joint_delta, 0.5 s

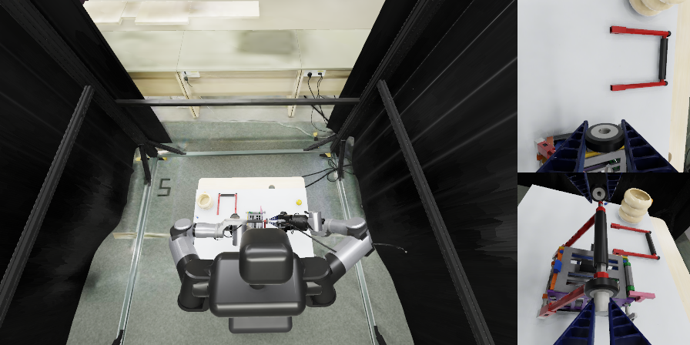R joints -59 -69 102 -100 158 23 97, 294 -82 177, 14 87 -48, 96 0 28, 15. L joints -51 40 -74 -124 28 104 -93, 296 140 167, 35 26 -90, 93 1 36, 36. Camera 40 -1 1440, 42 -1 -91, -2 -100 1

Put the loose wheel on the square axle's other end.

R500500500500500500500485 L444479463526543491462464
